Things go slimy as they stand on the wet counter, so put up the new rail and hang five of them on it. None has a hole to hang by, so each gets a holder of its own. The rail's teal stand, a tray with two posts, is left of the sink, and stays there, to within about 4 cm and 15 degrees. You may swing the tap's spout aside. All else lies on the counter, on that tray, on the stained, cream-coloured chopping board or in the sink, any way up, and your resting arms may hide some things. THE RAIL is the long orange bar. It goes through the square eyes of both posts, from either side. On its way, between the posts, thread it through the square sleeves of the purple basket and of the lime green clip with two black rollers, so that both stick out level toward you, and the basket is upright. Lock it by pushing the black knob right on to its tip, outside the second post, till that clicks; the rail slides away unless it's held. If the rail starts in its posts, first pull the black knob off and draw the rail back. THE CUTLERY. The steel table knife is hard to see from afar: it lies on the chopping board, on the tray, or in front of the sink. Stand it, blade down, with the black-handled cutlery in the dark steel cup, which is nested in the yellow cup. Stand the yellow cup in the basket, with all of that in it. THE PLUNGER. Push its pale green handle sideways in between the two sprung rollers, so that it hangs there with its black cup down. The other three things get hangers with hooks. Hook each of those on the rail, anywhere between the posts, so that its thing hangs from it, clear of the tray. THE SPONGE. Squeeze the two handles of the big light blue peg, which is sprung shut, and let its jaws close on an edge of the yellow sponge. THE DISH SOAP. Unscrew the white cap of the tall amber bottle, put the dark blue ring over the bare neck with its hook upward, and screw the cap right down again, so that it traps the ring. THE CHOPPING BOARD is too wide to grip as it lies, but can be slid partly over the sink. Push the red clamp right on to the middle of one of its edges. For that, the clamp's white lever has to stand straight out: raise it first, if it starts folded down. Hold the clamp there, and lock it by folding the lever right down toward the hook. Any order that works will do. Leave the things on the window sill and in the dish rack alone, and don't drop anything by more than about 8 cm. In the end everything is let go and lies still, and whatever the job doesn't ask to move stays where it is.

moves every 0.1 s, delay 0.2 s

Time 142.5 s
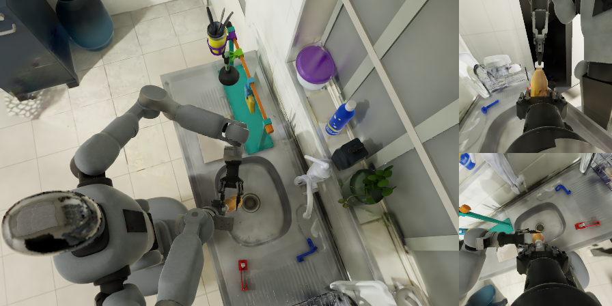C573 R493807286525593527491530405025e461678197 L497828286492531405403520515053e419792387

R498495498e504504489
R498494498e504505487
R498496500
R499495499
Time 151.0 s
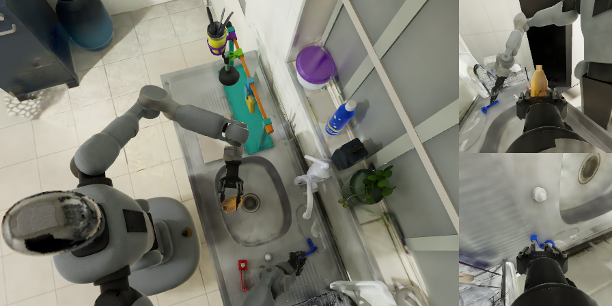C573 R576863244556578529494470595027e493745168 L497828286491530405403520515053e419792387

R505506503
R504505503
R504505502
R504504502
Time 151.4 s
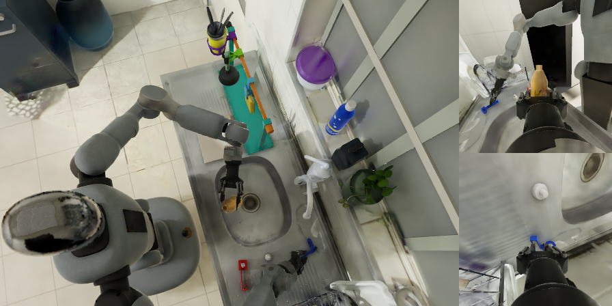C573 R578865244556578528494470595027e495746170 L497828286491530405403520515053e419792387

R502502501500500499474
R500501501500500500474
R499501501500500500485
R499502499
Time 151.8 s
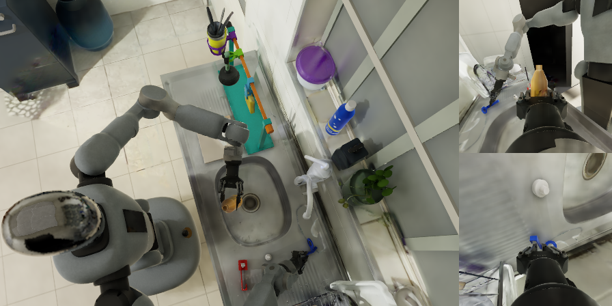C573 R579866245556577529494469595010e495747171 L497828286491530405403520515053e419792387

R499502499
R499502499
R499502499
R499502499
R499502499
R499501499
R499501499
R499501499
R499501500
hold
R497483500
R494465500500500502497
R484452512503502506497
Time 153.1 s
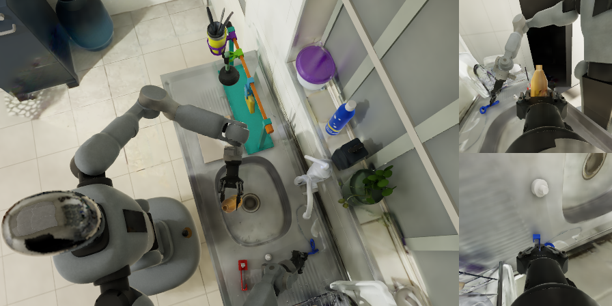C573 R579866245556578528494470595004e495746170 L497828286491530405403520515053e419792387

R473449523504503510497
R464450528504502512497
R462451525504502512497
R459453522504501512497
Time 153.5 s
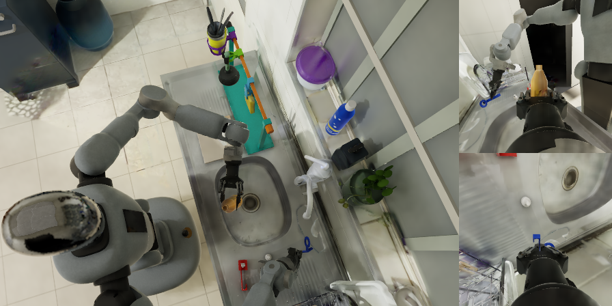C573 R568851248546584527502468595004e491738166 L497828286491530405403520515053e419792387

R457454520504500512497
R456454516504500512497
R456455514503500511497
R456455513503498512497
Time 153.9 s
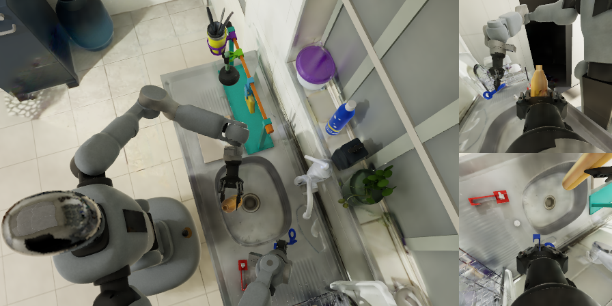C573 R549835255528591530512466593004e486730162 L497828286491530405403520515053e419792387

R454456513504497513497
R456457511504497512497
R455458511504496513497
R454459513504494515497
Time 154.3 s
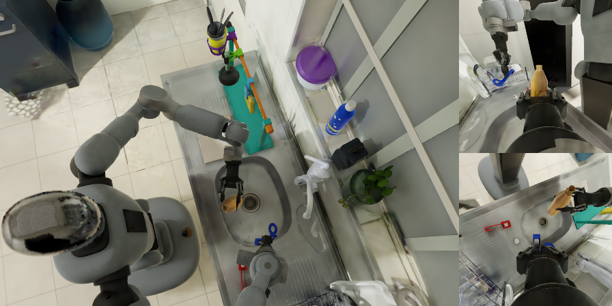C573 R528819260507594533518466592004e481724159 L497828286491530405403520515053e419792387

R454461514505492516497
R454468518504490519497
R453474521502487522497
R457491525499484524497
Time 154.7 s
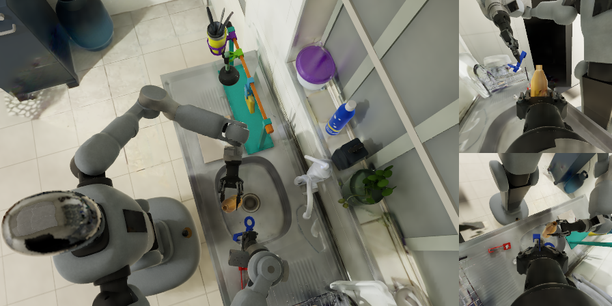C573 R505804265479590538517466592004e480721160 L497828286491530405403520515053e419792387

R461506528497483524497
R480508518497490514497
R499502508499498503497
R504496504
